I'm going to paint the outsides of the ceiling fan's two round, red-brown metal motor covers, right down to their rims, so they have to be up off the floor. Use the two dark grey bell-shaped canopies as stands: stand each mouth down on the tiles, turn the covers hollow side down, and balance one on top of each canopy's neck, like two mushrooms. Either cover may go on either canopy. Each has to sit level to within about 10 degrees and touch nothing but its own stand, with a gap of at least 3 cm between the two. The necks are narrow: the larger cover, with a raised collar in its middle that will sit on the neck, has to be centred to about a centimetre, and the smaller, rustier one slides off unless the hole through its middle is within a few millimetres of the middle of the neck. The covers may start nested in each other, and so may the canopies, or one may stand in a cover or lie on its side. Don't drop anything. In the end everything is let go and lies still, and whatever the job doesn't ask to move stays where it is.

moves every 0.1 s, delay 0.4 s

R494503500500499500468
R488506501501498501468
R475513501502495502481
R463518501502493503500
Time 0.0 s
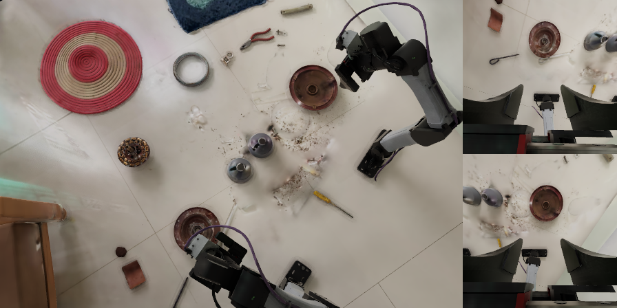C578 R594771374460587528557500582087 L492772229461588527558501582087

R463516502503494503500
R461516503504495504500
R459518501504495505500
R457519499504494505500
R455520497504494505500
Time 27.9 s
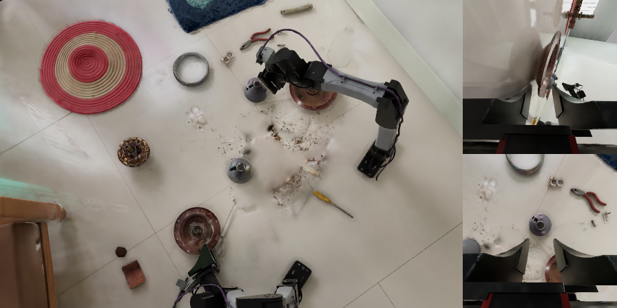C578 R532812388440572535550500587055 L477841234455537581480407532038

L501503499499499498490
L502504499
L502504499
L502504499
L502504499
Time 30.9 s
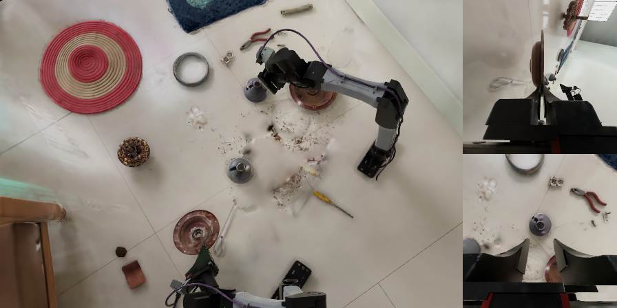C578 R532813388440572535550500587055 L477816237457554573475416547004

L509460519476522515496
L508462520477523515496
L507466520479524514496
L509468520480525514496
L510468520482527514496
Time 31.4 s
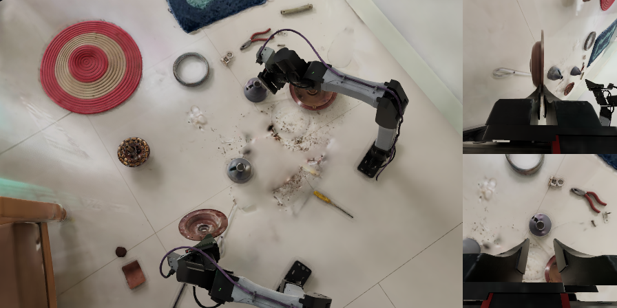C578 R532813388440572535550500587055 L482805246469577556496440580004

L510468520483528514496
L511469521485529514496
L511471520486530514496
L513473520488531515496
L514474520490532515496
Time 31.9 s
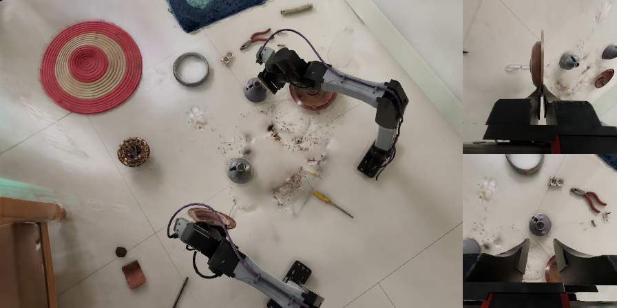C578 R532813388440572535550500587055 L489797254476589538532470590004

L515475519492532516496
L514476520493532518496
L514477520495532520496
L513478521497531522496
L512478521499530524496
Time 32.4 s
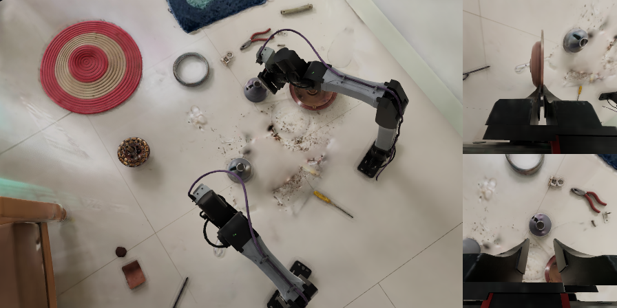C578 R532813388440572535550500587055 L498791262479594527568495573004

L512477520501529526496
L511476519504527530496
L509473521508526533496
L507471522511523536496
L504470524512521537496
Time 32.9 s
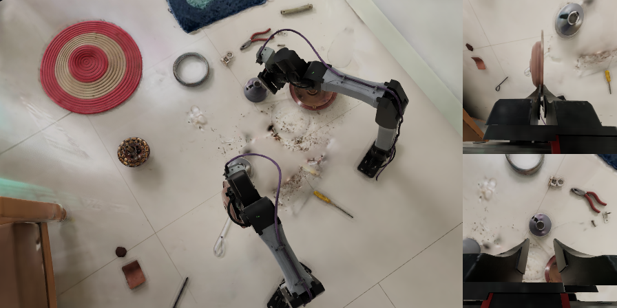C578 R532813388440572535550500587055 L509790268474594522592517536004

L502470525513518539496
L501470526513515540496
L500469524514512541496
L500467523516509542496
L499466520518505541497
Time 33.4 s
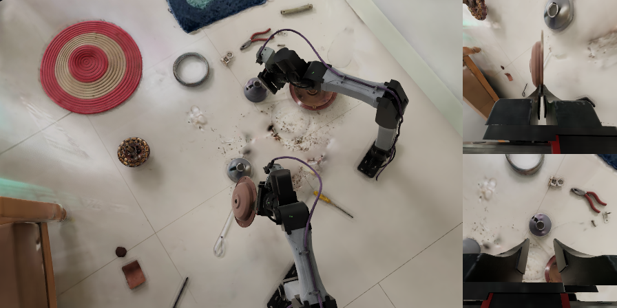C578 R532813388440572535550500587055 L520792270457586528589546496004

L499463518519502540496
L497461515521499535496
L496460512522497531496
L495459508522495525496
L495459506523494521496
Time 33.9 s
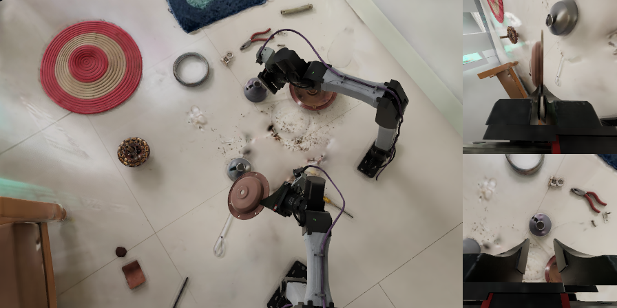C578 R532813388440572535550500587055 L526796273436567539562574474004

L496460505523494517496
L497463502522494515496
L497464501521494514496
L498465500521494513496
L498466500521493513496
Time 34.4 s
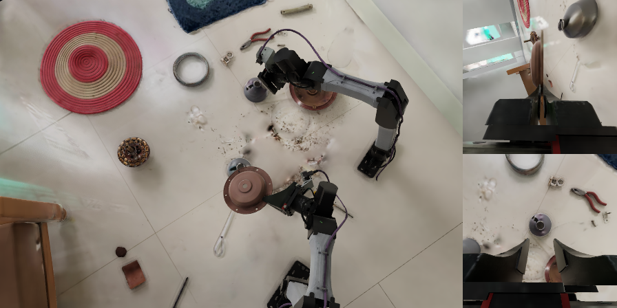C578 R532813388440572535550500587055 L528797276422540548530591472004

L499466499521493512496
L497468506520493510496
L495472512519493508496
L492480525518494505496
L488490533516495502496
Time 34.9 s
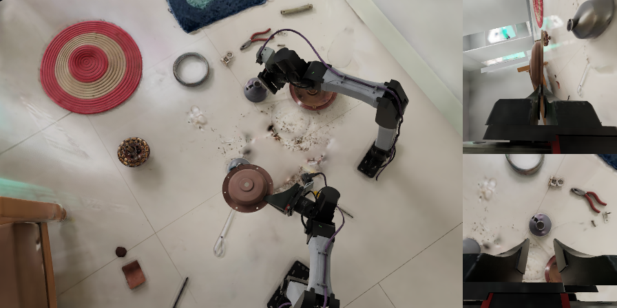C578 R532813388440572535550500587055 L529798277418526551515596476004

L485497535516495500496
L484499536517496499496
L489499536519498497496
L491499535520500497496
L492500530520500497496
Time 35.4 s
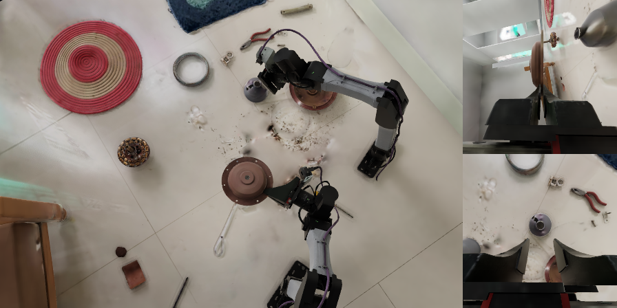C578 R532813388440572535550500587055 L528800283415513550503598479004

L492502526520500497496
L493502523519499497496
L494501521520499497496
L494499519520499497496
L494498517519499497496
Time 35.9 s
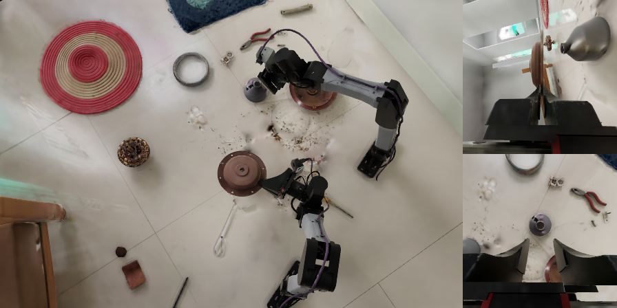C578 R532813388440572535550500587055 L525812292414513549502597477004

L494493515519499497496
L494488514519499497496
L495483513518499497496
L495480513518499497496
L495479512517499497496
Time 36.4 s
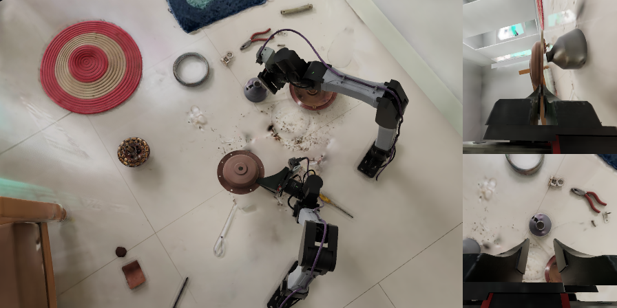C578 R532813388440572535550500587055 L525823294414513549502598478004

L495479512517499498496
L495480512516499498496
L495480512516499498496
L495481512515499498496
L495481512515499498496
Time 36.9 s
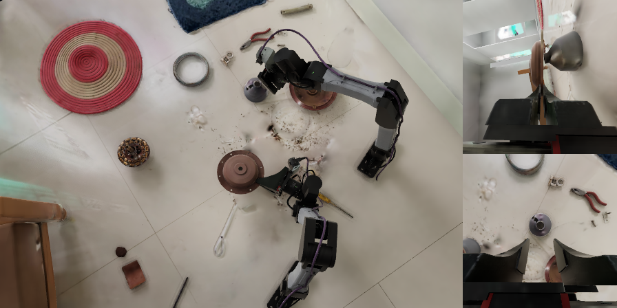C578 R532813388440572535550500587055 L525824295414512549503598480004

L495481511515499498496
L495480511515499498496
L495480511515499498496
L495481511515499498496
L495480512515499498496
L495480511515499498496
L495481511514499498496
L495481511515499498496
L495481511515499498496
L495481511515499498496
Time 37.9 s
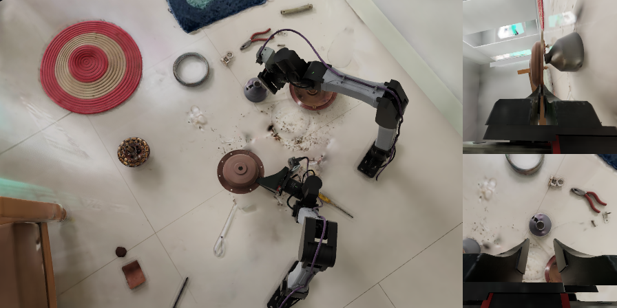C578 R532813388440572535550500587055 L525824295414512549503598482004

L495481511514499498496
L495481511514499498496
L495482510513499498496
L496484509512500498496
L497484509512500498496
L497484509512500498496
L497484509512500498496
L497484509512500498496
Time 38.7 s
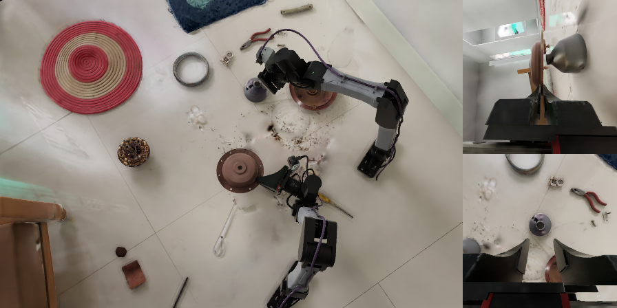C578 R532813388440572535550500587055 L524823296413511549503599483004

L497484509512500498496
L498486508512500498496
L499488505509500499496
L500492503507500499496
L500494502505501499496
L500495502504501499496
L501497502504500499496
L502500503504500499496
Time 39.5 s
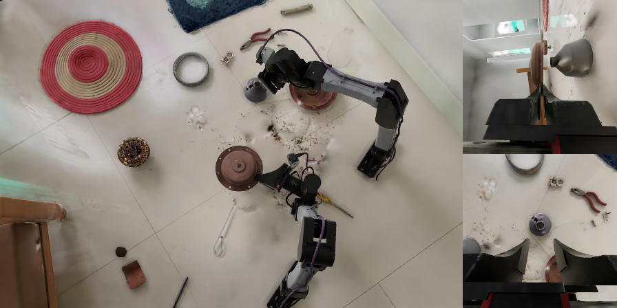C578 R532813388440572535550500587055 L523821297413509549504599490004

L503507504504500499496
L505513504504500499496
L504513503504500500496
L504512501504500499496
L504508502505500499496
L505506502506500499496
L504505502506500499496
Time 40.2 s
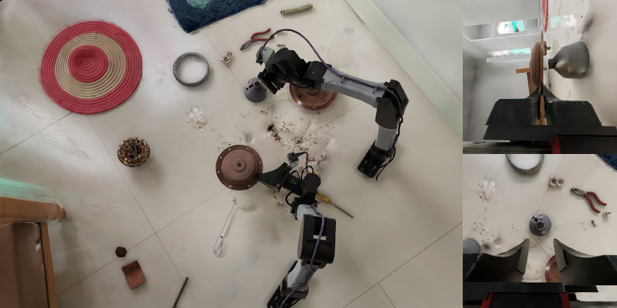C578 R532813388440572535550500587055 L524823298413509549504599490004

L504506500505500499496
L504505500505500499496
L504507500505500499496
L504505500504500499496
L504504500504500499496
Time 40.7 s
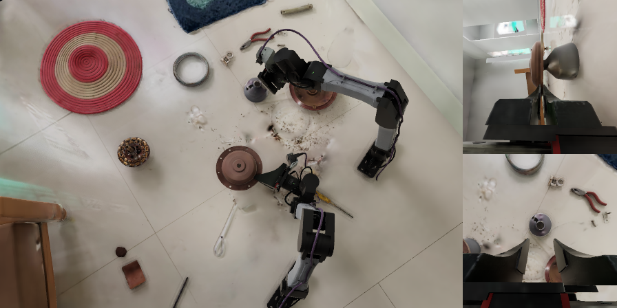C578 R532813388440572535550500587055 L524828299413509549504599490004

L504502500505500499496
L504502501505500499496
L504502500504500499496
L504500500504500499496
L504499500504500499496
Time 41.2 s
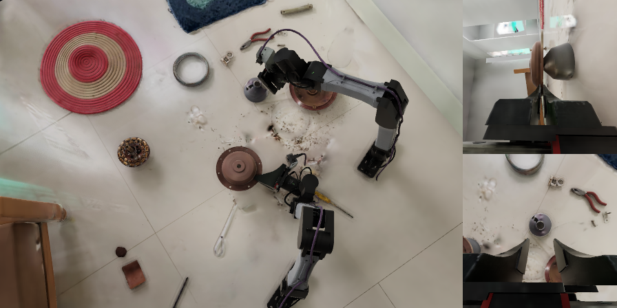C578 R532813388440572535550500587055 L524830299413509549504599490004

L504500500504500499496
L504500500504500499496
L504499500504500499496
L504500500504500499496
L504500500504500499496
L504500500504500499496
L504500500504500499496
L504499500504500499496
L503500500504500500496
L503500499
L502500499
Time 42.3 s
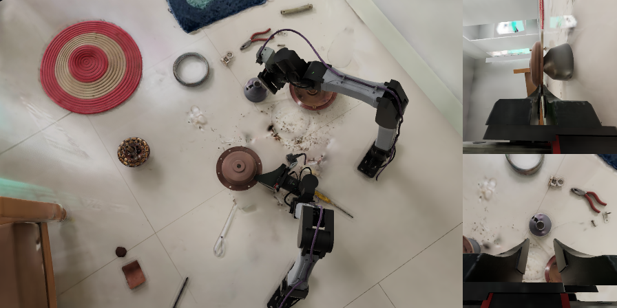C578 R532813388440572535550500587055 L524831299413509549504599490004

L502499499
L502498499
L502499499
L502499499
L502499499
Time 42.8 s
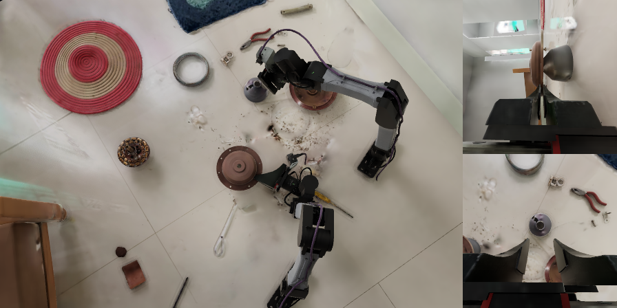C578 R532813388440572535550500587055 L524831299414507550505600494004

L502499499
L502499499
L502499499
L502500499
hold
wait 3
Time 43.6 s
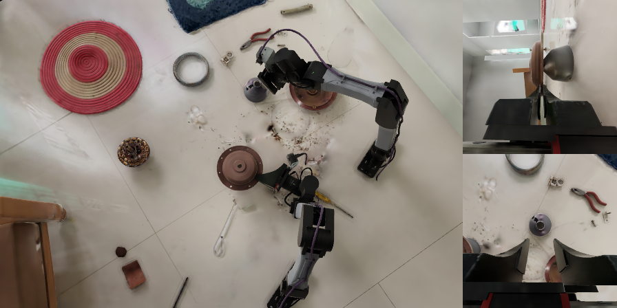C578 R532813388440572535550500587055 L524830299413507550505600495004

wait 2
L501501500
L502502501
L502503501
L502503501
L501503501
L500503501
L500504501
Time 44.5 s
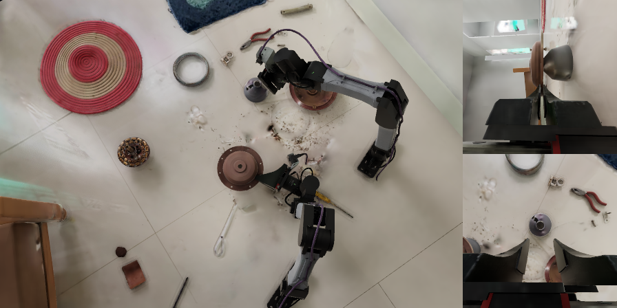C578 R532813388440572535550500587055 L525831299413507549504600494004

L500504500
L500505500
L500505500
L500506500
L500507500
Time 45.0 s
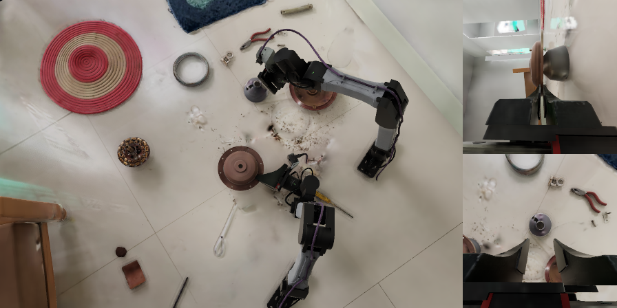C578 R532813388440572535550500587055 L525833299413507550504600494004

L500506500
L500507500
L500506499
L500506499
L500506499497500500496
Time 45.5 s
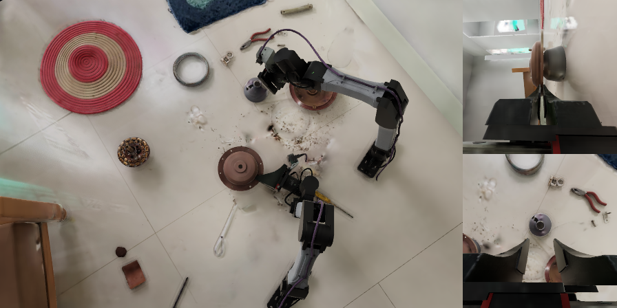C578 R532813388440572535550500587055 L525834299413506549504600495004

L500506499497500500496
L500506499497500500496
L500506499497501500496
L500506499497501500496
L500506499497501500496
L500506499497501500496
L500506499497501500496
L500506499497501500496
L500506499497501500496
L500506499497501500496
L500505499497501500496
L500505499497501500496
L500505499497501500496
L500505499497501500496
L500505499497501500496
L500505499497501500496
L500505499
L500505499
L500504499
L500504499
L500504498
L500504498
L500504498498500500540
L500504498498500500540
L500501499500500500530
L500495502503500499500
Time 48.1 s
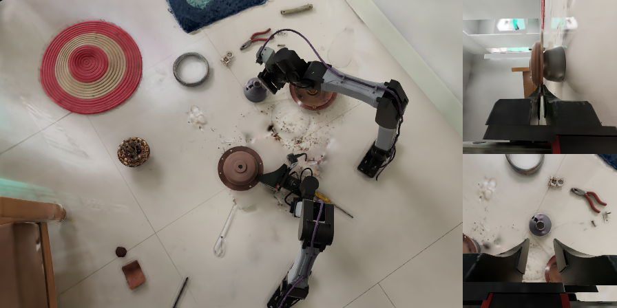C578 R532813388440572535550500587055 L525835299413506549504600497004

L501495502503500499500
L501494502503500499500
L500494502
L500494502
L501493503
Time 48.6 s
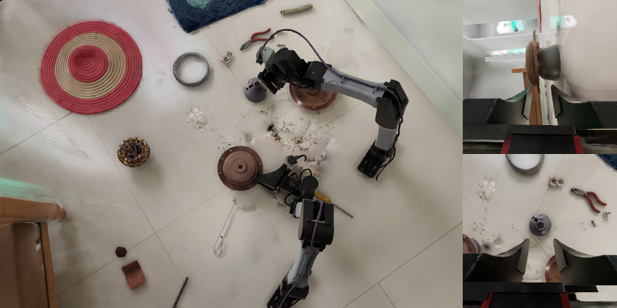C578 R532813388440572535550500587055 L525837298413508549504600491043

L500493502
L500493502
L501493503
L500493502
L500493503
L500493503
L501493503
L501493503
L500493502
L500493502
L500493503
L500493503
L501493503
L501493502
L500493503
L500493503
L501493503
L500493502
L500493502
L500493503
L501493502
L501493503
L500493503
R501500500500500500491 L504492501
R501500500500500500491 L507491499
R500500500500500500494 L517488493501500499500
L526485487500500498500
L534483482499499498500
